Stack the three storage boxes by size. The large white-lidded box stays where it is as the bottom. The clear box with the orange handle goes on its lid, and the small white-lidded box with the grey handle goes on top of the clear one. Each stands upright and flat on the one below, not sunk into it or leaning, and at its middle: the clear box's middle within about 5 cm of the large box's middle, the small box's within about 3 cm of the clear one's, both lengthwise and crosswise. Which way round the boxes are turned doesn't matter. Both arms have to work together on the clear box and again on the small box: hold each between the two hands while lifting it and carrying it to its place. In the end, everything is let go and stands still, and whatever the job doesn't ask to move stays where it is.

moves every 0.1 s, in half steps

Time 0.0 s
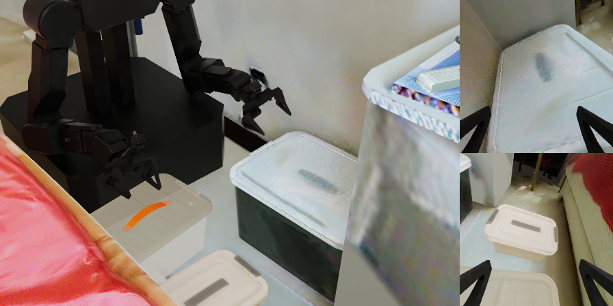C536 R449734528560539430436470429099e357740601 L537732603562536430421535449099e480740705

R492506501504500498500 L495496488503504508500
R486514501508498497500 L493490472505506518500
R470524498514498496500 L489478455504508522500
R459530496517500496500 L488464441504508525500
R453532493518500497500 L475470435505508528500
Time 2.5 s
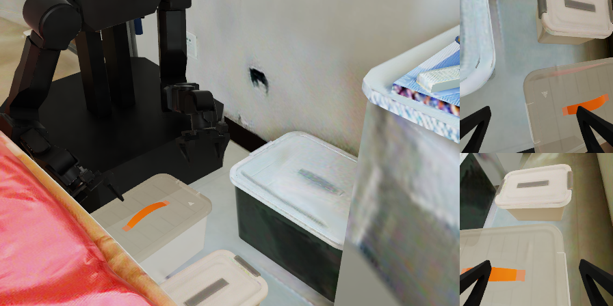C536 R424750527570559461438524425100e337732601 L484747574509584446424470442099e465743667

R476522497518500497500 L444538506509486514500e492500501
R469528496518500500500 L441542507512490511500
R474520493511502502500 L457534507509494508500
R481524497509502502500 L462534504505496510500e500500503
R487528499508500499500 L473532503505494507500e519500503
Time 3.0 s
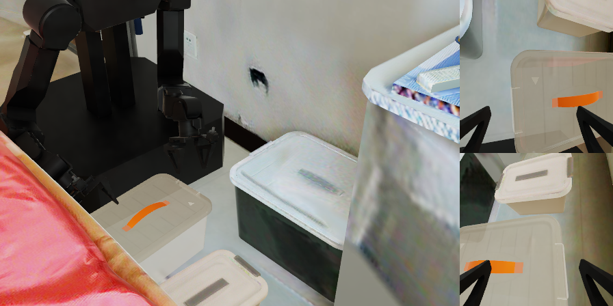C536 R421754526572562467439532427100e335731601 L473754575504587451434466433099e463744667

R486532498510502501500 L482536505507498504500
R484530497510502501500 L492530506506496502500
R490522499508500499500 L490522502503496503500
R489520498507500501500 L487522502505496504500e527496500
R491516498 L483524507506496505500e534496498
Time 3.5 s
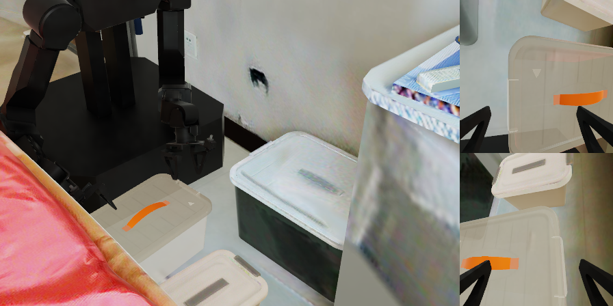C536 R419759526572563471439536429100e335731600 L469760577501589454438465430099e464744667

R491514498504502501500 L492520503505502497500
R493514499 L507508495500498497500
R494514500506500500500 L501506493500496500500
R494512500 L501504496e526494491
R496508499 L500504497e528494493
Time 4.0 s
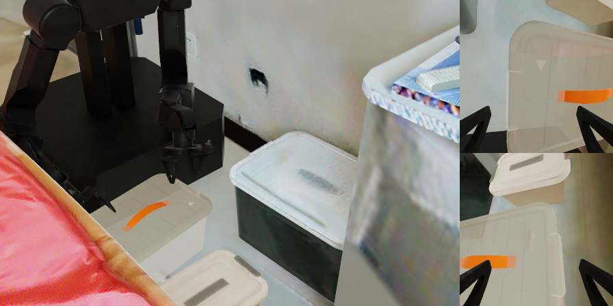C536 R418761526572564472439538431100e335731600 L468763578501590456442465427099e466743668

R496504499 L507496492499504492500
L511496496
L508498497
L508498497
L508496497
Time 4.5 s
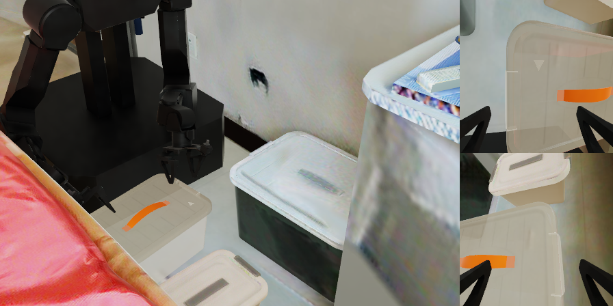C536 R418761526572564472439538431100e335731600 L468763577501590456440465428099e468743668

L508498497
L508496497
L508498497
L508498497
L507498495
L507498495
L507498495
L507498495
L507496495
L508496497
L504498498
hold
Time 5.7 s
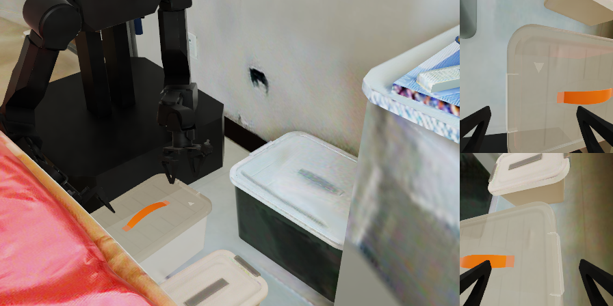C536 R418762526572564472439538431100e335731600 L468763577502590456439466428099e469743667

hold
R503518500 L504518501497498500500
R506536500 L506534500494496498500
R509554502 L496556505499494502500
R516562509 L489570506502494504500e484506518
R527544521 L473560500503496505500e489502504
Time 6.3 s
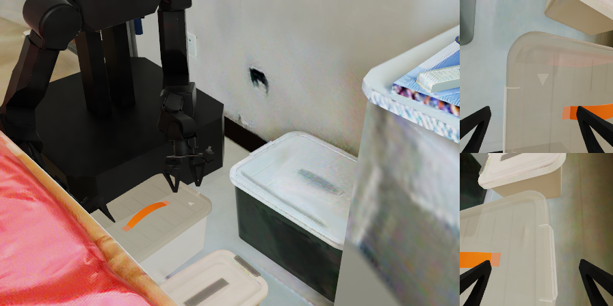C536 R417771526571565472438537431100e335731600 L470770574507587450441463428099e467743669

R537524530 L471534488
R545504534 L460514478
R545492534 L453506475
R546486532 L450500475e491494468
R544490538 L453502477e497494468
